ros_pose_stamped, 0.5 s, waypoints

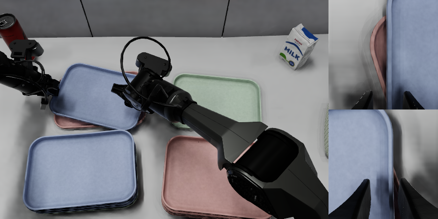R 432 51 46, 44 11 -89, -26 -94 -24, 23. L 466 287 44, 25 -31 -92, -25 -94 24, 23. Camera 16 -11 724, 50 1 -87, -1 -100 -1
right_pose: {position: {x: 0.4320, y: 0.0513, z: 0.0464}, orientation: {x: -0.961, y: 0.154, z: -0.212, w: 0.093}}
right_gripper: {position: 0.0234}
left_pose: {position: {x: 0.4663, y: 0.2868, z: 0.0435}, orientation: {x: 0.973, y: -0.110, z: 0.145, w: 0.141}}
left_gripper: {position: 0.0227}

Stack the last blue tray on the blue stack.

right_pose: {position: {x: 0.4326, y: 0.0506, z: 0.0314}, orientation: {x: -0.960, y: 0.159, z: -0.212, w: 0.091}}
right_gripper: {position: 0.0101}
left_pose: {position: {x: 0.4680, y: 0.2846, z: 0.0328}, orientation: {x: 0.973, y: -0.109, z: 0.144, w: 0.145}}
left_gripper: {position: 0.0096}
